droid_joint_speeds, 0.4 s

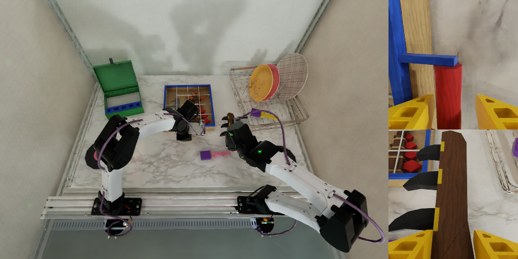R joints 40 58 40 -33 25 27, 258 -193 159, 72 1 -70, 2 -100 0, 34. L joints -40 116 80 -36 0 49, 335 10 43, 24 -22 -94, -97 -3 -24, 35. Camera -116 -2 854, 51 -2 -86, -1 -100 2

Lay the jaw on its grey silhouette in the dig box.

[0.00, 0.00, 0.00, 0.00, 0.00, 0.00, 1.00, 0.02, -0.03, 0.05, 0.01, 0.06, 0.00, 0.61]
